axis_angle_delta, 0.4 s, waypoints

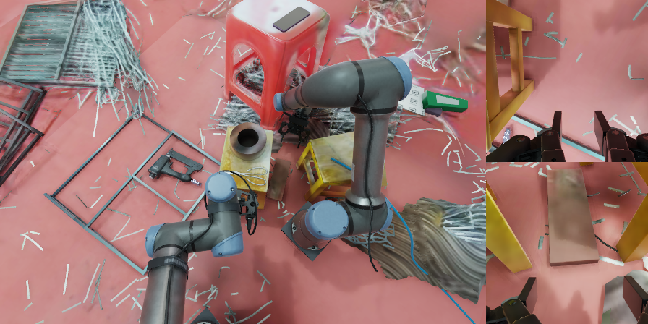R 329 -546 86, -27 62 -74, 90 43 2, 80. L 244 -71 319, -1 0 -100, -64 77 0, 32. Camera 73 19 1208, 29 -27 -92, -69 -72 0

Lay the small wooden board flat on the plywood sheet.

right position: -1.3 3.2 -5.0; rotation: 0.69 0.56 0.46 7.8; gripper: 8.1
left position: 0.0 0.0 0.0; rotation: 0.65 0.73 -0.21 0.1; gripper: 3.2
